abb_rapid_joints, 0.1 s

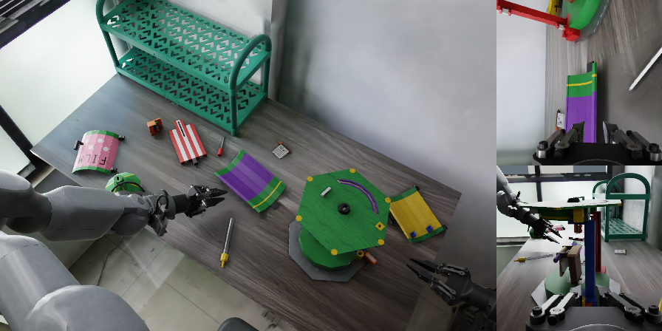R joints -17 47 -39 48 57 26 -74, 523 -118 129, 6 97 -24, 100 -7 0, 19. L joints 19 -13 70 -84 15 -11 -29, 455 393 54, 77 -42 -48, -50 8 -86, 27. Camera 62 53 1073, 43 28 -86, 54 -84 0
T_ROB_R: MoveAbsJ [-16.7,46.6,-39.2,48.3,57.5,25.9,-74.1], vmax, fine, tool0;
T_ROB_R: g_MoveTo 19.2;
T_ROB_L: MoveAbsJ [18.6,-12.6,69.9,-83.6,15.3,-10.6,-29.1], vmax, fine, tool0;
T_ROB_L: g_MoveTo 26.8;

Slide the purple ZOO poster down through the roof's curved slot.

T_ROB_R: g_MoveTo 19.7;
T_ROB_L: MoveAbsJ [18.6,-12.8,69.9,-83.5,15.3,-10.5,-29.1], vmax, fine, tool0;
T_ROB_L: g_MoveTo 26.0;
